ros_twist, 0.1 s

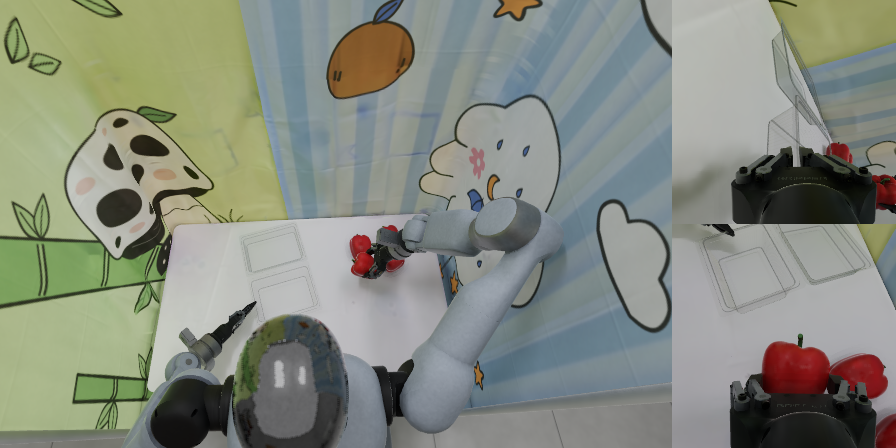R 416 -169 141, 8 45 -89, 98 -17 0, 71. L 334 208 56, 74 -58 -35, 11 -41 91, 10. Camera -44 -47 1294, 48 -3 -88, -5 -100 0

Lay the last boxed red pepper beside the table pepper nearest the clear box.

right_twist: {linear: {x: 0.004, y: 0.002, z: -0.096}, angular: {x: 0.00, y: 0.00, z: 0.00}}
right_gripper: {position: 0.050}
left_twist: {linear: {x: 0.000, y: 0.000, z: 0.000}, angular: {x: 0.00, y: 0.00, z: 0.00}}
left_gripper: {position: 0.032}
